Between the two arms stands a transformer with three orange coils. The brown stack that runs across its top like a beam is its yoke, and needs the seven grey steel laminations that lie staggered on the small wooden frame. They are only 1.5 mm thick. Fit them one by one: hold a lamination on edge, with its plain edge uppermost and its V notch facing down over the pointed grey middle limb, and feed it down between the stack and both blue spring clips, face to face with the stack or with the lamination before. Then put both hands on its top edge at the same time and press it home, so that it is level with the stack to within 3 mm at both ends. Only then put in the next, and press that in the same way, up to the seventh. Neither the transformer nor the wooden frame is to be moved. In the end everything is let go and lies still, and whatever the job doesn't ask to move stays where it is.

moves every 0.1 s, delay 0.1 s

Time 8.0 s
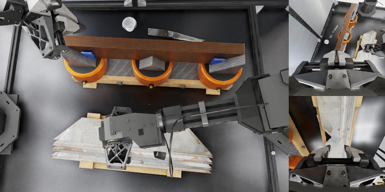C574 R483684267499600496492496400056 L464636329561575526530509405000

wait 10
R507505502
R513509504
R516511506500501500500
R516512507
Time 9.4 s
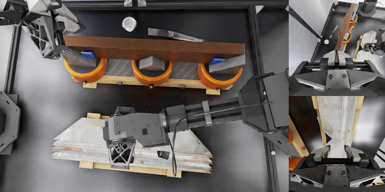C574 R486685267499600496493496400056 L464636329561575526530509405000

R511509506
R508509506
R507510506500502499500
R505508505
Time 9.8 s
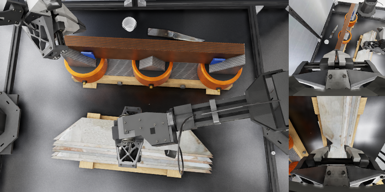C574 R489688268498600496492496400056 L464636329561575526530509405000

R502508505
R501508504
R501509504
R501511504
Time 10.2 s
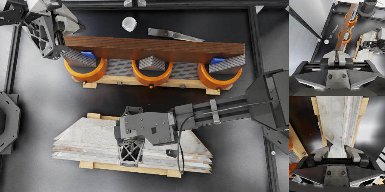C574 R490690268498600496492496400056 L464636329561575526530509405000

R501512504
R502513504
R503514504
R503513504
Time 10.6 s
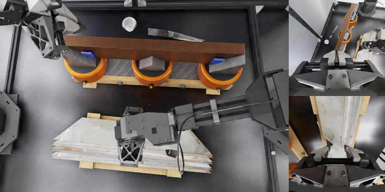C574 R489691268497600496492496400056 L464636329561575526530509405000

R503512504
R503511504500501497500
R503511504500501497500
R503509503
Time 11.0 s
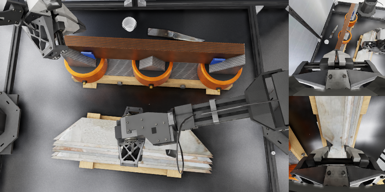C574 R490692268497600496492496400056 L464636329561575526530509405000

R502506502
R501503500
R501503501
R501503501
R501503500
R501503500
R501502500
R501502500
R501502500
R501502500
R501502500
R501502500
R501502500
R501502500500500500475
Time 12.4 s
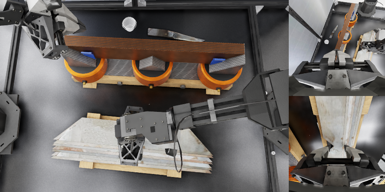C574 R490693269498600496491496401056 L464636329561575526530509405000

R501502500500500500475
R501503502501500499485
R502503503501500499488
R501502503501500499488
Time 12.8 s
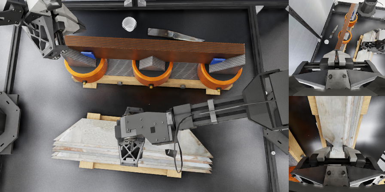C574 R490693268498600495491495401043 L464636329561575526530509405000

R501502503501500499488
R501499503
R501496503
R501489503
R500483502
R499484502
R496486501
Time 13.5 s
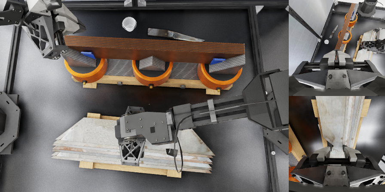C574 R491692269501600496491496400043 L464636329561575526530509405000

R495487500500501503490
R494487500500501504490
R494487500499501504490
R494486500499500504490
R494486499499500504490
R495489499
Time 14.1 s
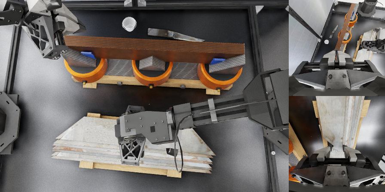C574 R491691269501600496491496400043 L464636329561575526530509405000

R496492499
R497495500
R499497500
R499499500
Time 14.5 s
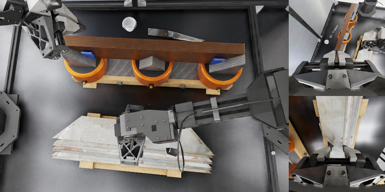C574 R490689269499600496491496401043 L464636329561575526530509405000

hold
hold
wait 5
R501492500505500499490
R501484500511500499490
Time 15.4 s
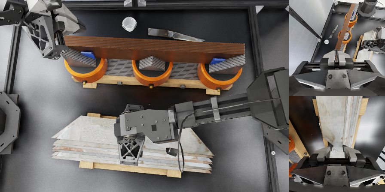C574 R490689269499600496491496401043 L464636329561575526530509405000

R501472498517502499490
R501464493520503499490
R502461491518508501490
R503462491516513504490
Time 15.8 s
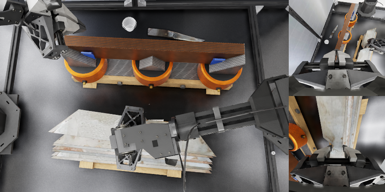C574 R490679270501599515485515402043 L464636329561575526530509405000

R503464493513516508490
R503465492512517510490
R503467491510516511490
R503468490510515512490
